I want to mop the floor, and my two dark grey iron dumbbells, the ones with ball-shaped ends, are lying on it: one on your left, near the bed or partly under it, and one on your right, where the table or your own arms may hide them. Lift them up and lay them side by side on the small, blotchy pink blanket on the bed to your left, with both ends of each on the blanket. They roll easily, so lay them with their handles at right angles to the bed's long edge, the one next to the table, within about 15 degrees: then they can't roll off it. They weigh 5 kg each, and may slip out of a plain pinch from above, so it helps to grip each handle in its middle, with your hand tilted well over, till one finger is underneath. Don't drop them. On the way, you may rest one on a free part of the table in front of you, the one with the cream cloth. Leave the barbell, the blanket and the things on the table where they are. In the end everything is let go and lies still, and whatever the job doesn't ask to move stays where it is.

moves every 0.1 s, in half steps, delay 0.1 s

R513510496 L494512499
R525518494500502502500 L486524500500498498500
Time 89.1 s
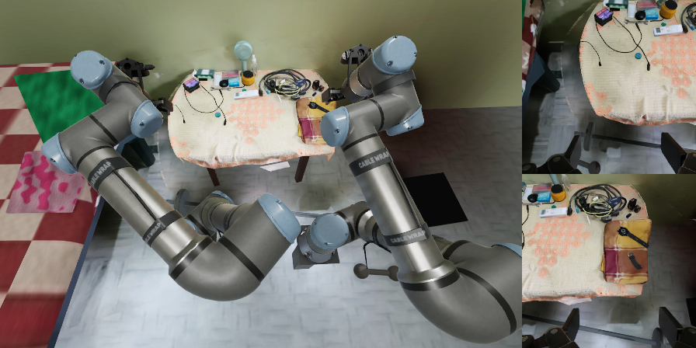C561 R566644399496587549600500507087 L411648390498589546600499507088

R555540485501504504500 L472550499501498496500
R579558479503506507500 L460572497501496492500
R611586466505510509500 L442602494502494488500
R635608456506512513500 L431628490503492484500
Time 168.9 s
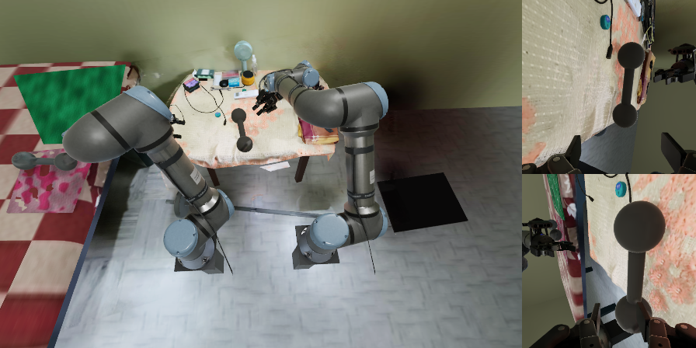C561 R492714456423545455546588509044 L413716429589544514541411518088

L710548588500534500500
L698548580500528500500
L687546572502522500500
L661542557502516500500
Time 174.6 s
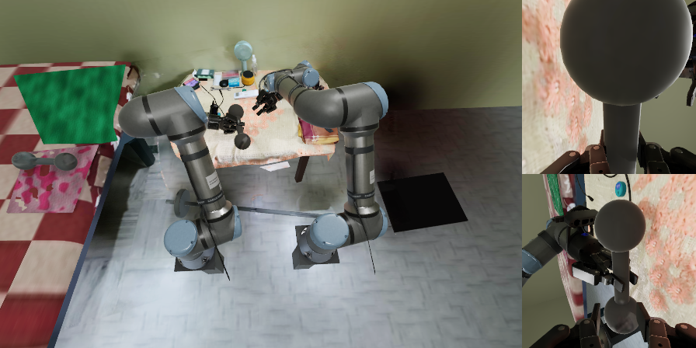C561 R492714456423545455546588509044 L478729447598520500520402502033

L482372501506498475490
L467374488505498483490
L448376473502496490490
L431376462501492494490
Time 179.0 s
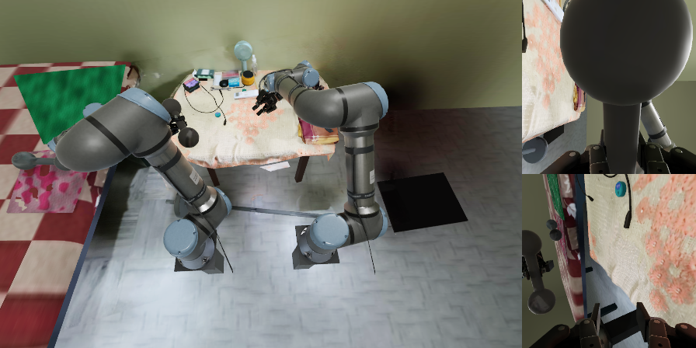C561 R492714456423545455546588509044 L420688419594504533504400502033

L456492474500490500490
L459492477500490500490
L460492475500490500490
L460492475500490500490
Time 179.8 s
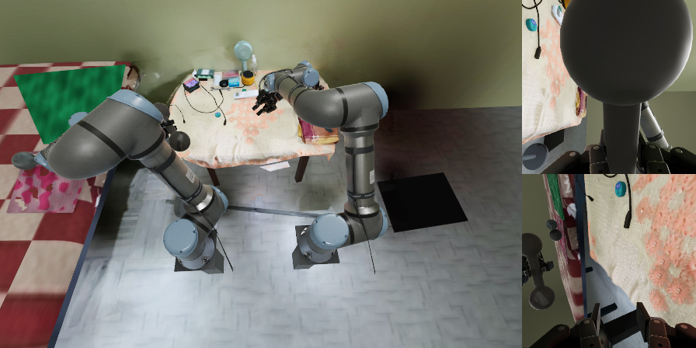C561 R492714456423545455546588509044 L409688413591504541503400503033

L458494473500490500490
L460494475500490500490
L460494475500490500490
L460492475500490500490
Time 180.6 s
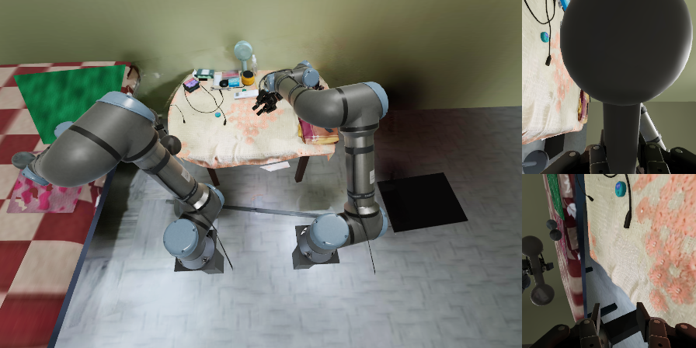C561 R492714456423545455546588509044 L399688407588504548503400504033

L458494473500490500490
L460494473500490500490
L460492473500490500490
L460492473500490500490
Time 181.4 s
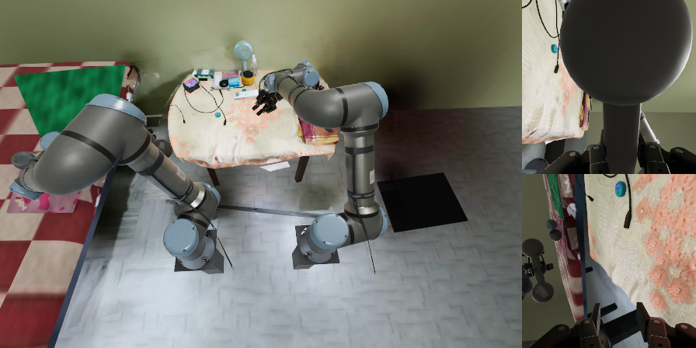C561 R492714456423545455546588509044 L389688401583505556503400504033

L458492473500490500490
L460492473500490500490
L460492475500490500490
L460492475500490500490
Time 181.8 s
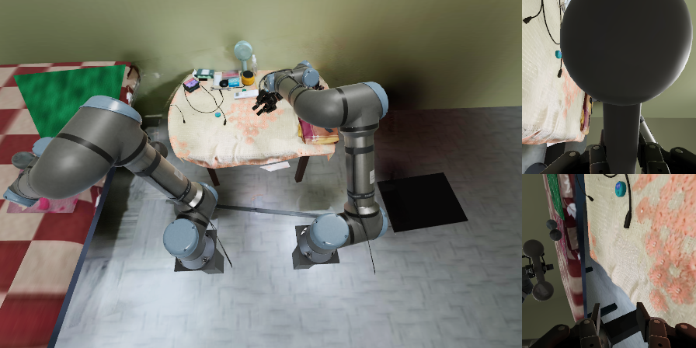C561 R492714456423545455546588509044 L384688398581505559503400504033

L458492475500490500490
L458492475500488500490
L456492474500488500490
L456492474500488500490
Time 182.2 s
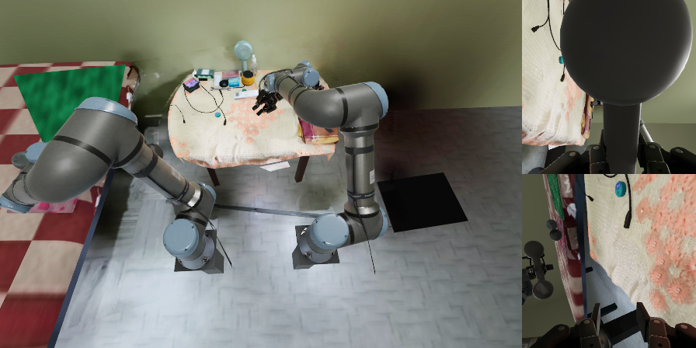C561 R492714456423545455546588509044 L379688396578505562503400504033

L456492474500488500490
L458492475500490500490
L458494475500490500490
L457494477500490500490
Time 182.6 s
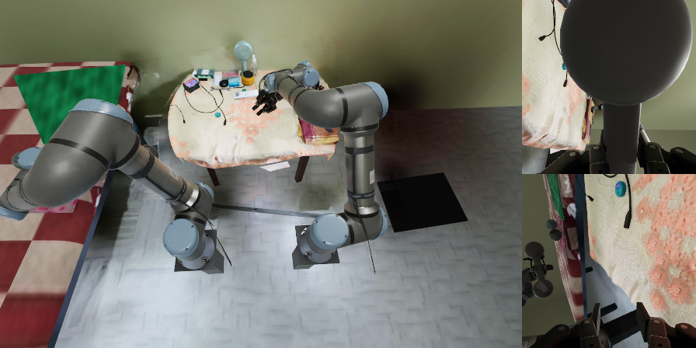C561 R492714456423545455546588509044 L374688393575505566503400504033

L457492477500490498490
L455492476500490498490
L455492476500490498490
L456492474500490498490
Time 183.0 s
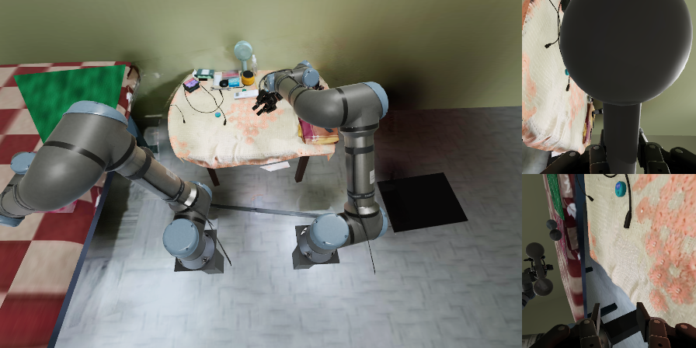C561 R492714456423545455546588509044 L369688390573505569503400504033

L456492474500490500490
L457492477500490500490
L457492477500490500490
L457492477500490500490
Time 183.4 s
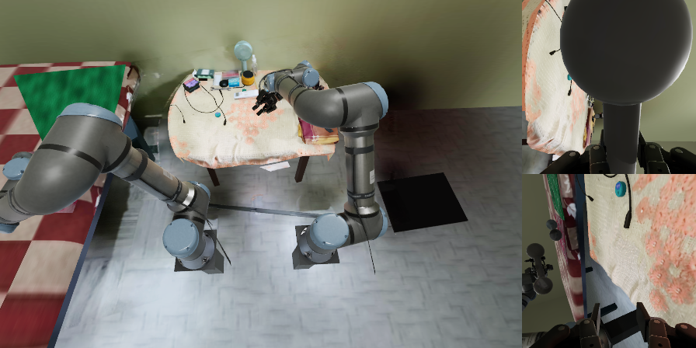C561 R492714456423545455546588509044 L363688387569505572503400504033

L457492477500488498490
L455492478500488498490
L455492478500488498490
L453492478500488498490
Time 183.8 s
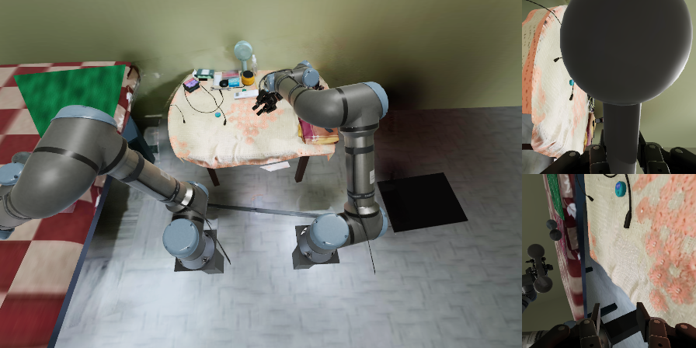C561 R492714456423545455546588509044 L358688385566505575502400505033

L453492478500490500490
L457492479500490500490
L457492479500490500490
L457492481500490500490
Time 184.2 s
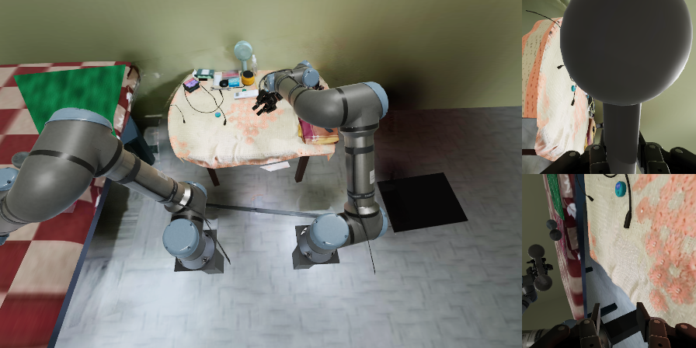C561 R492714456423545455546588509044 L353688382563505578502400505033

L455492480500490498490
L453492480500490498490
L453492480500490498490
L453492480500488498490
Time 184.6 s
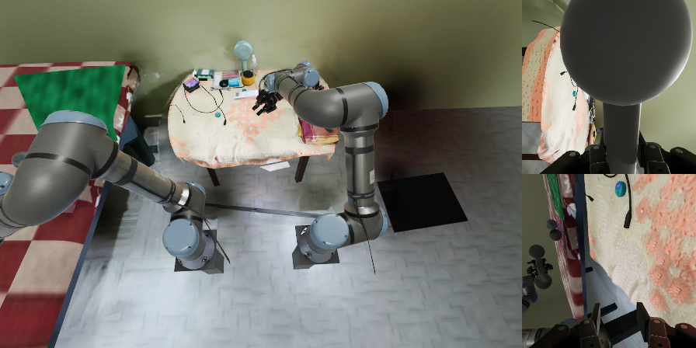C561 R492714456423545455546588509044 L347688380560505580502400505033

L453492480500488500490
L455492480500490500490
L455494480500490500490
L454494482500490500490
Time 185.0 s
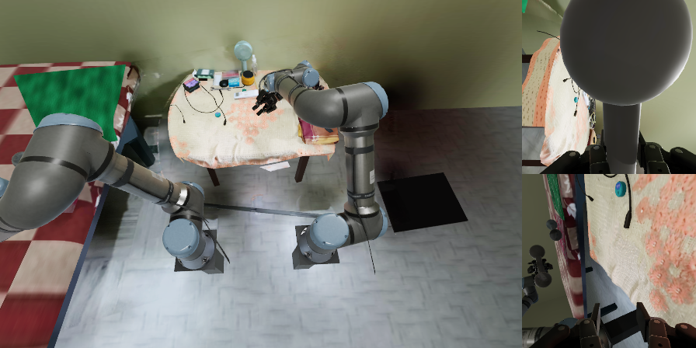C561 R492714456423545455546588509044 L342689378556505583502400505033

L454494482500490498490
L452494482500490498490
L452494482500490498490
L452494482500490500490
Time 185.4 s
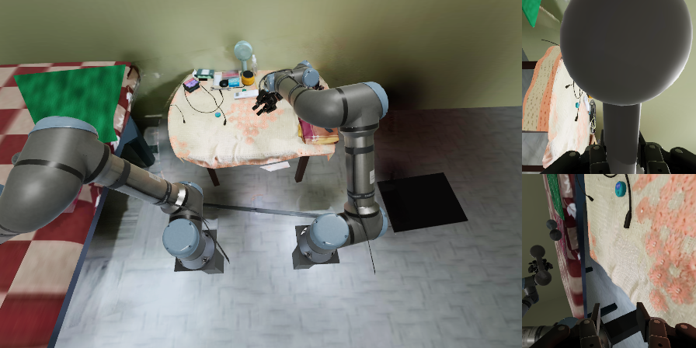C561 R492714456423545455546588509044 L337689376553505584502400505033

L452494482500490500490
L454494482500490500490
L454494484500490500490
L454494484500490498490
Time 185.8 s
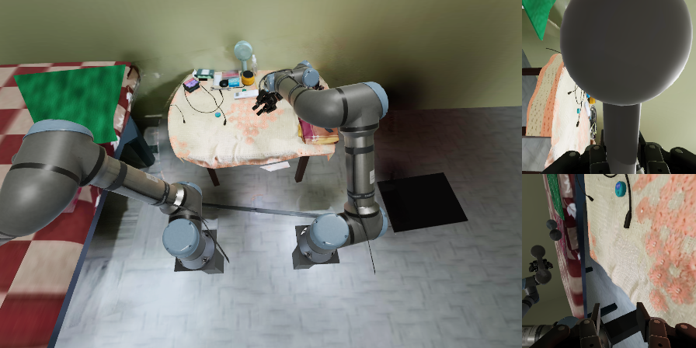C561 R492714456423545455546588509044 L331689374550505587501400505033

L452494484500490498490
L452494484500490498490
L452494484500490500490
L452494484500490500490
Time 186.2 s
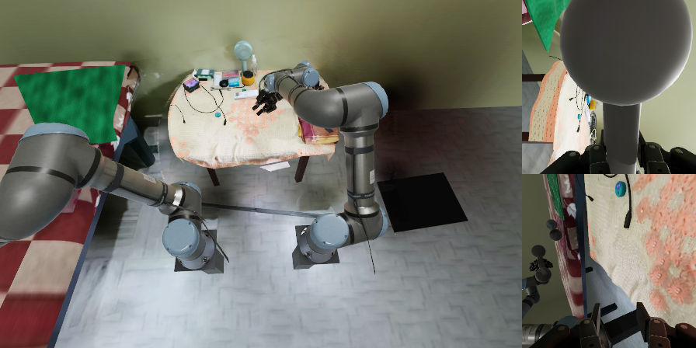C561 R492714456423545455546588509044 L325690372546505588501400505033

L450494485500490500490
L454494486500492500490
L454496486500492500490
L454496486500492500490
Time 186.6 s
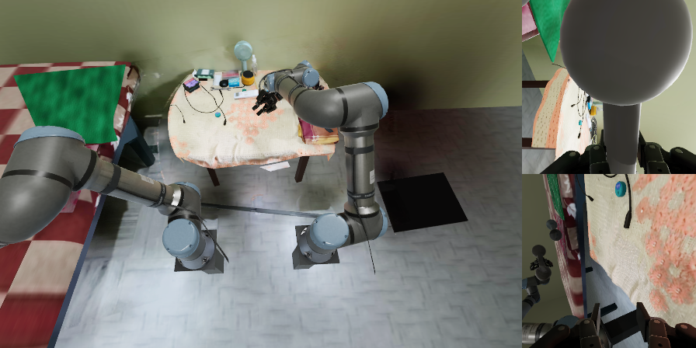C561 R492714456423545455546588509044 L320690371543505590501400505033

L452496486500492500490
L451496488500492500490
L449496487500490500490
L449496487500490500490
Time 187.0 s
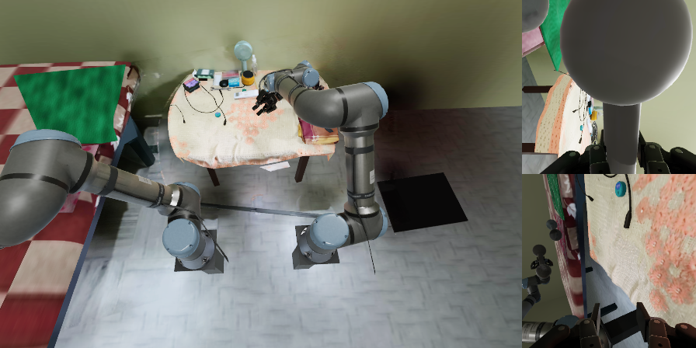C561 R492714456423545455546588509044 L314691369540505591501400505033

L449496487500490498490
L453496488500492498490
L453496488500492500490
L453498488500492500490
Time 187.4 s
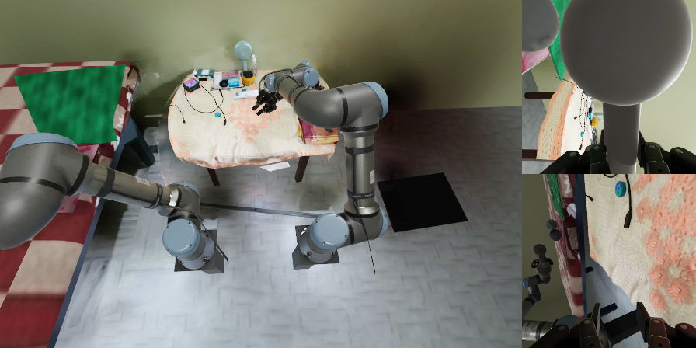C561 R492714456423545455546588509044 L308691368537505593500400505033

L451498490500492500490
L451498490500492500490
L449498489500492500490
L449498489500492500490
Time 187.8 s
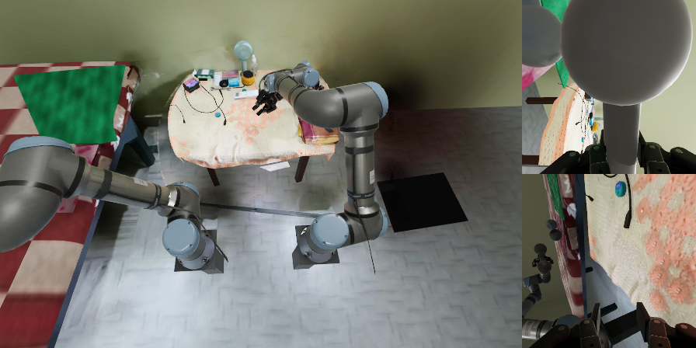C561 R492714456423545455546588509044 L303692367535505594500400505033

L449498489500492500490
L453498490500492500490
L453498490500492500490
L453500492500494500490
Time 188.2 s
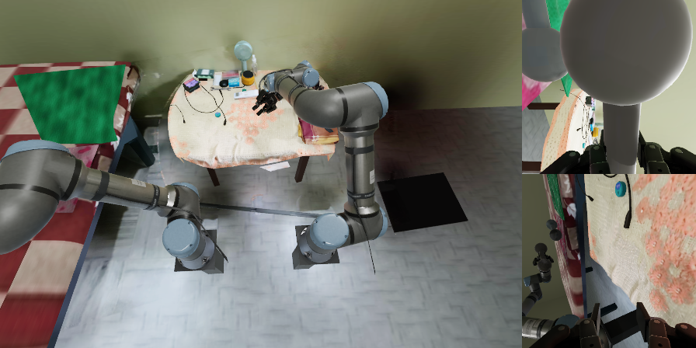C561 R492714456423545455546588509044 L297693366531505595500400505033

L451500492500494500490
L450500494500494500490
L450502494500494500490
L450502494500492500490
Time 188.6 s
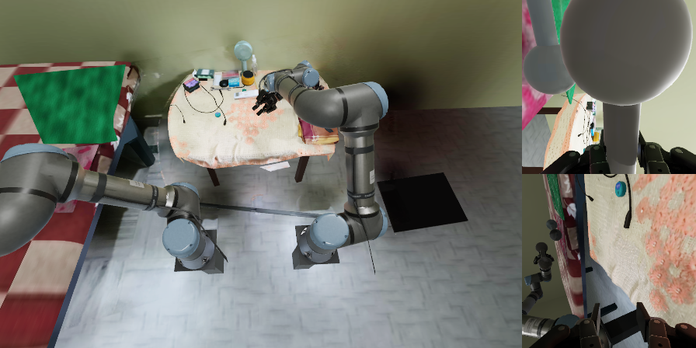C561 R492714456423545455546588509044 L291695365529505596500400505033

L448502493500492500490
L453500492500492500490
L452500494500494500490
L452502494
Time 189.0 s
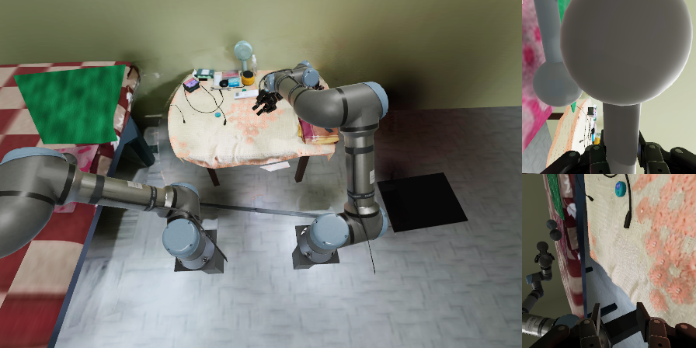C561 R492714456423545455546588509044 L286696365526505596499400505033

L452504496500494500490
L452504496498494502490
L452504496498494502490
L452504496498494502490
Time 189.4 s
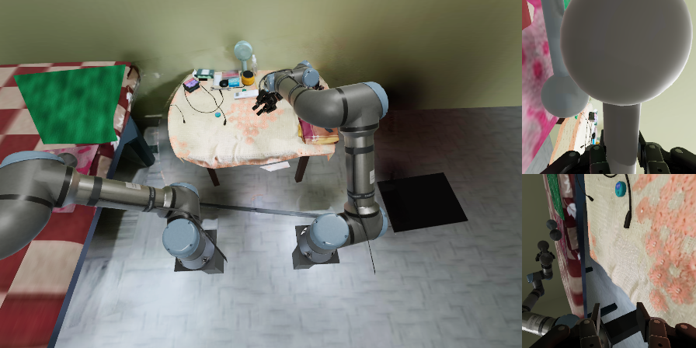C561 R492714456423545455546588509044 L280698364524505597499400505033

L450506498498494502490
L454504498
L454508498
L455510501496498501490
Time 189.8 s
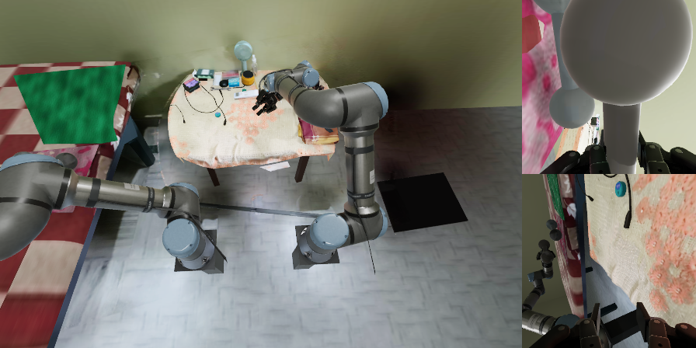C561 R492714456423545455546588509044 L274700364522506597499400506033

L457514501
L457516501494498501490
L457516501492498501490
L457516503492498501490
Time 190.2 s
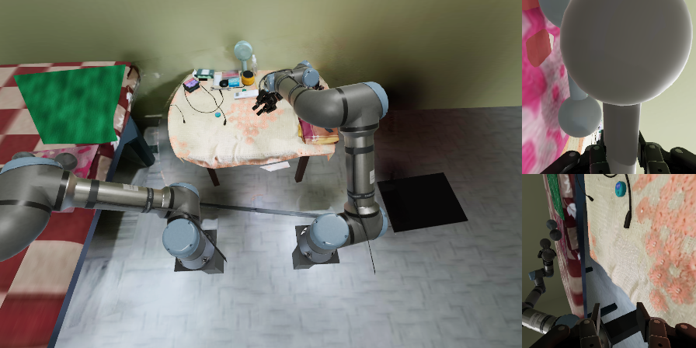C561 R492714456423545455546588509044 L270703364522507597499400508033

L457516503491498503490
L459514501493500503490
L467520503493500503490
L473524502494500501490
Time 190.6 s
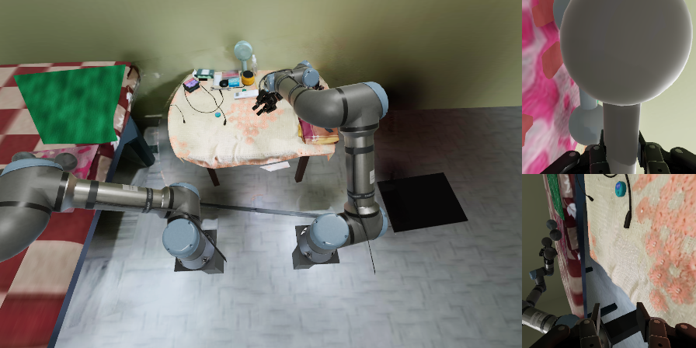C561 R492714456423545455546588509044 L265707364521510597498401511033

L480528501494500501490
L486530502494500501490
L488530500494500501490
L490520500
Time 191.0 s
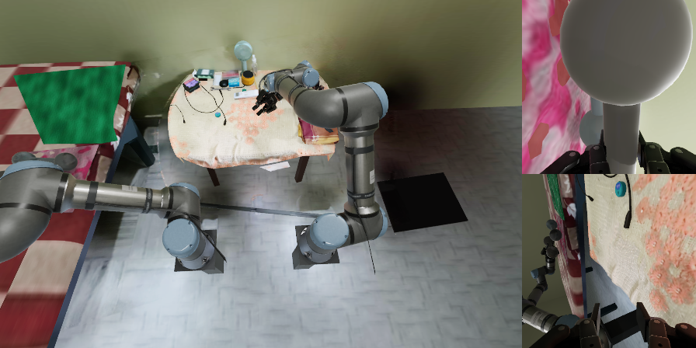C561 R492714456423545455546588509044 L262711365522513597498401514033

L494518501494498501490
L496516499493498503490
L496516499491498503490
L498514500491500503490
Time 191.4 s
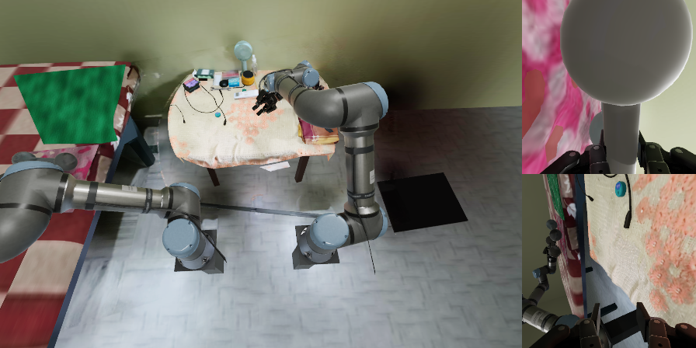C561 R492714456423545455546588509044 L262716365522515596498401516033

L496508499491500503490
L498506500491500503490
L498504500491500503490
L496502499493500503490
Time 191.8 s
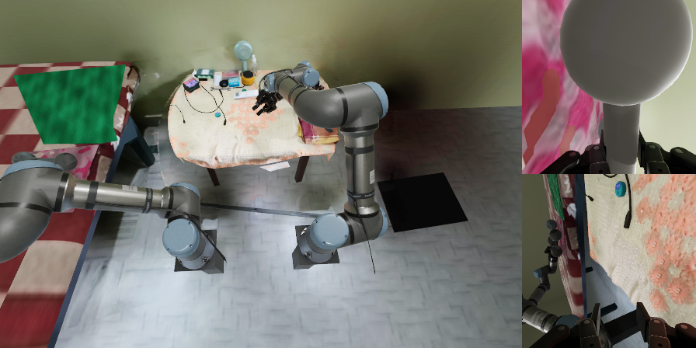C561 R492714456423545455546588509044 L262719365522519596498402519033

L496498499493500503490
L496498499493498503490
L496498499493498503490
L496498499491498503490
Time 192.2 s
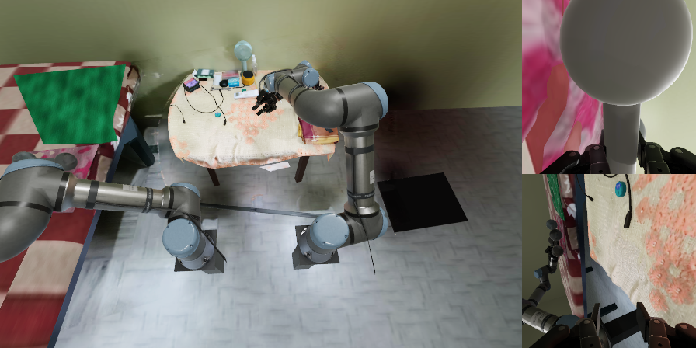C561 R492714456423545455546588509044 L262721365522522595499403522032

L498498500492498501490
L498498498492500501490
L498498498492500501490
L498498498492500501490
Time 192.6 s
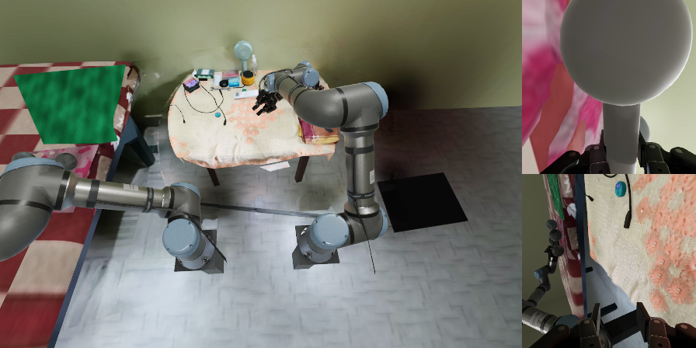C561 R492714456423545455546588509044 L262722365521525594499403526032

L498498498492500501490
L498498498494500501490
L498498498494500501490
L498500498494500501490
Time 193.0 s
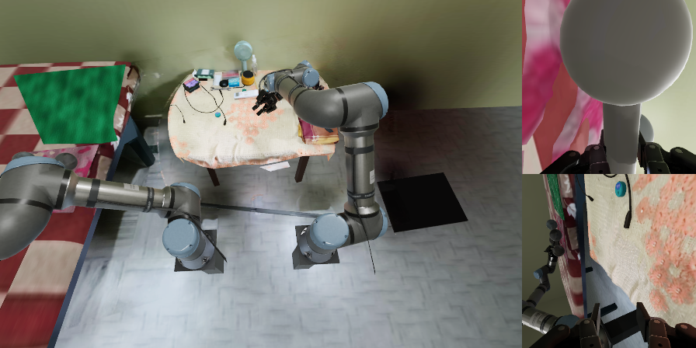C561 R492714456423545455546588509044 L262723365522528594499404529032

L498500498493498503490
L498500498491498503490
L496500497492498501490
L496500497492498501490
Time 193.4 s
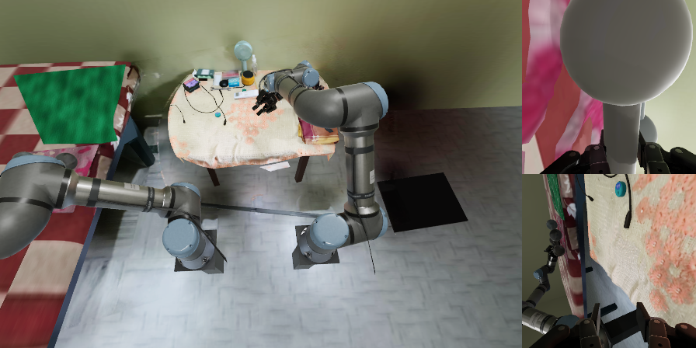C561 R492714456423545455546588509044 L262724365522531593499405531033

L499500496
L499498496
L499496496
L499496496
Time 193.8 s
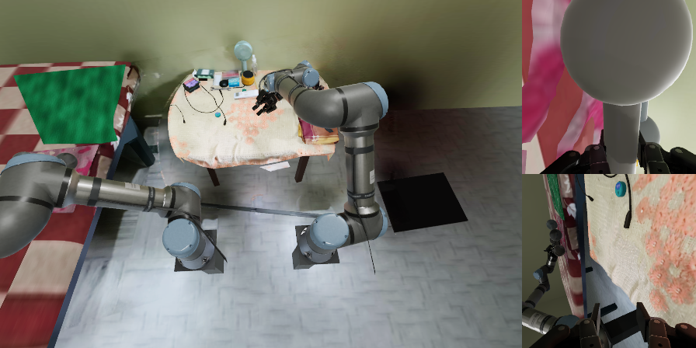C561 R492714456423545455546588509044 L262724365521533592499406534033

L500500500
hold
L500500502
hold
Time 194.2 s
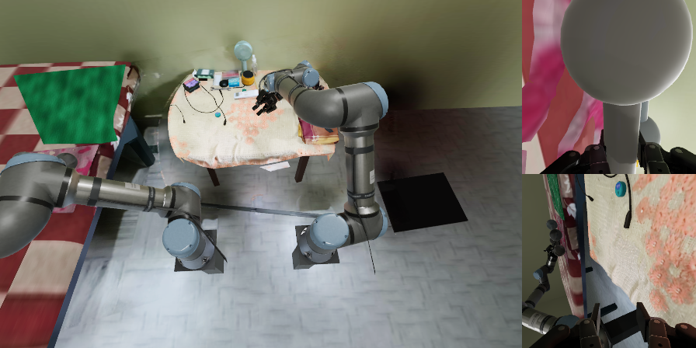C561 R492714456423545455546588509044 L262724365521533592499406534033

hold
hold
hold
hold
L500502500486500500514
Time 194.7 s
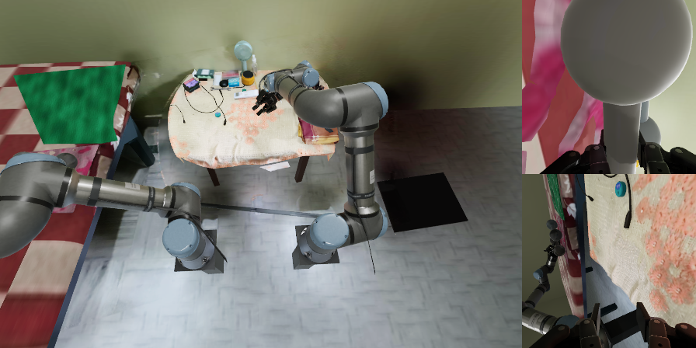C561 R492714456423545455546588509044 L262724365521533592499406534033

L500504498469500501508
L499500492469500501512
L497496483475500502512
L493486466484500501512
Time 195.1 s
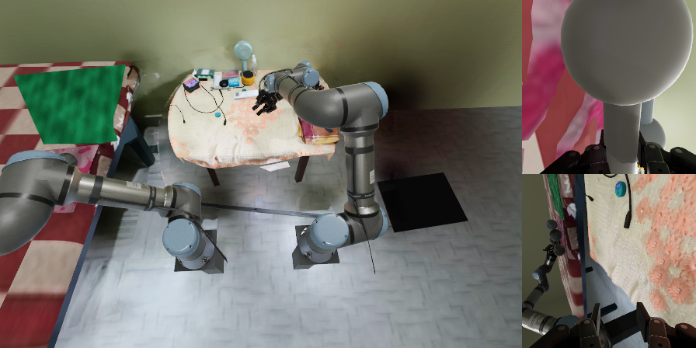C561 R492714456423545455546588509044 L262725365521541589499409542038

L491478454492500501500
L483460430
L479444409
L475416396
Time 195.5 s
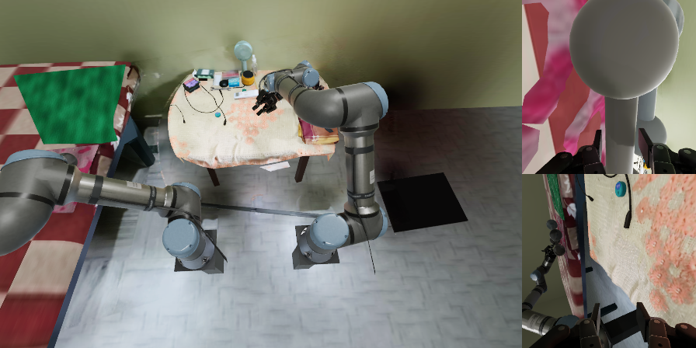C561 R492714456423545455546588509044 L261723360521545587499411546044

L472392386
L476388399
L480390415
L486408437
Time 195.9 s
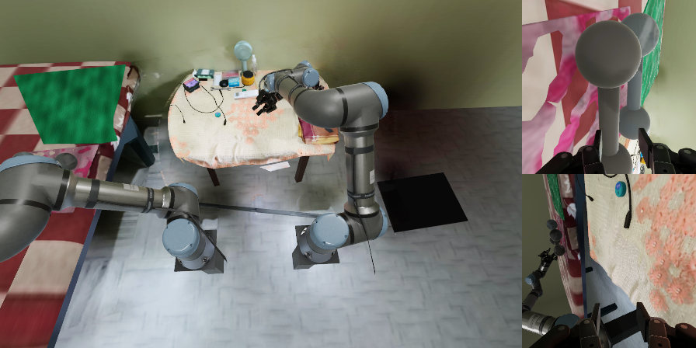C561 R492714456423545455546588509044 L257712348521545587499411547044

L491424454
L495446469
L497464479
L498478488
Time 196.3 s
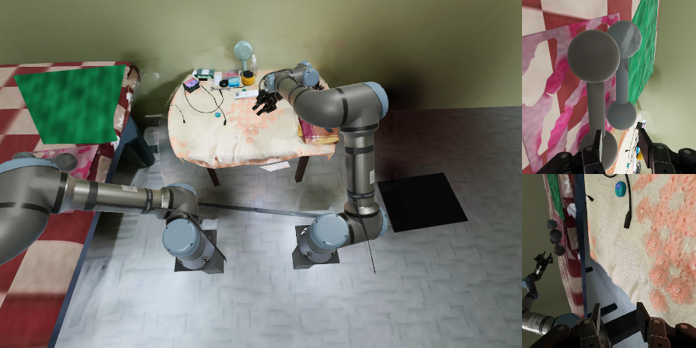C561 R492714456423545455546588509044 L256703342521545587499411547044

L499486492
L499490494
L501494496
L500496498
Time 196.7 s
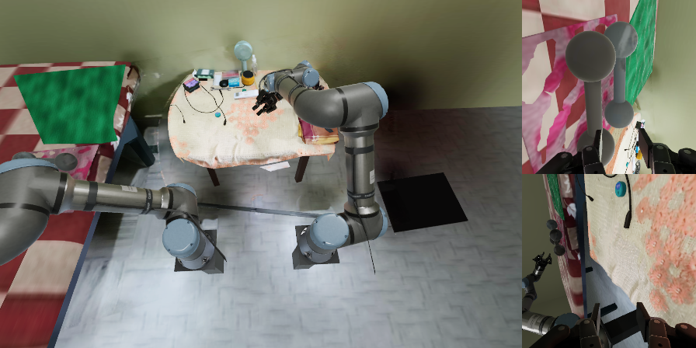C561 R492714456423545455546588509044 L256701341521545587499412547044

hold
hold
hold
hold
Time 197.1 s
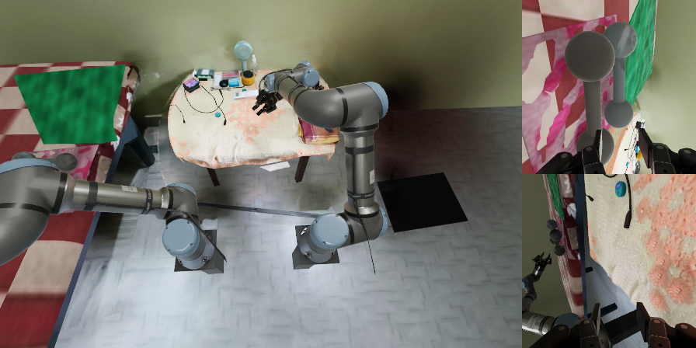C561 R492714456423545455546588509044 L256701341521545587499412547044

hold
hold
hold
hold
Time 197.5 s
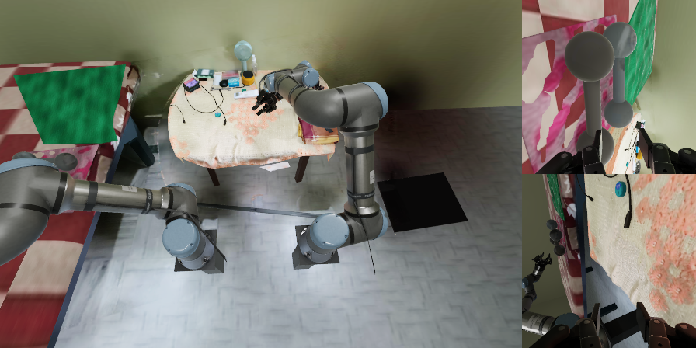C561 R492714456423545455546588509044 L256701341521546587499412547044

hold
hold
hold
hold
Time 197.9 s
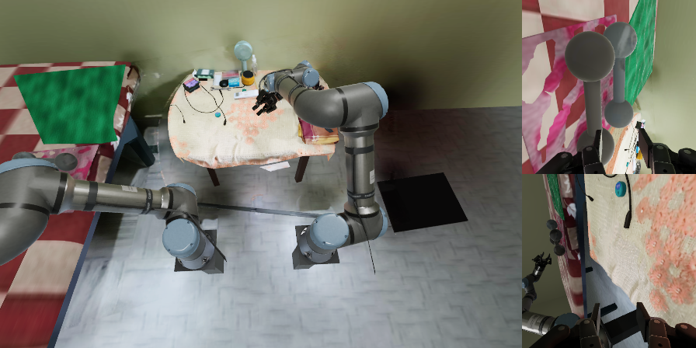C561 R492714456423545455546588509044 L256701341521546587499412547044

done
